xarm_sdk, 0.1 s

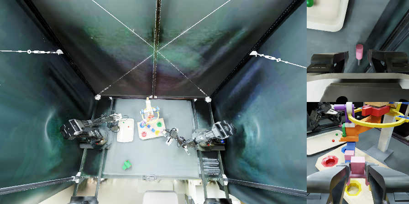R 41 -82 157, 55 78 -30, 82 -57 2, 19. L 207 371 35, 38 12 -92, -31 95 0, 33. Camera -218 19 1240, 44 -2 -90, 1 -100 2
right.set_servo_cartesian([41.1, -82.3, 157.3, 175.2, -72.6, 59.9])
right.set_gripper_position(267)
left.set_servo_cartesian([206.6, 371.1, 35.3, -179.9, 23.5, -161.9])
left.set_gripper_position(450)

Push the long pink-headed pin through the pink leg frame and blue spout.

right.set_servo_cartesian([41.0, -82.3, 157.4, 175.3, -72.7, 59.7])
right.set_gripper_position(0)
left.set_servo_cartesian([210.5, 374.8, 28.9, -180.0, 23.3, -162.0])
left.set_gripper_position(465)
